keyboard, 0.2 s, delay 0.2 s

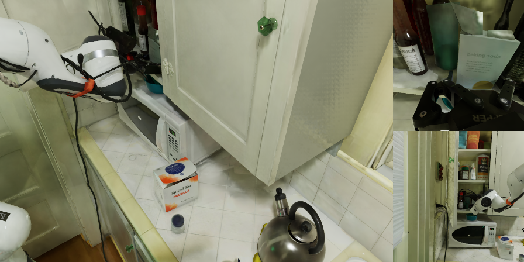R -136 554 1023, 71 29 64, 67 -1 -74, 85. Camera 944, 0 65 76, 100 0 0

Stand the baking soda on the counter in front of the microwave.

> a2 r1 s2 x44
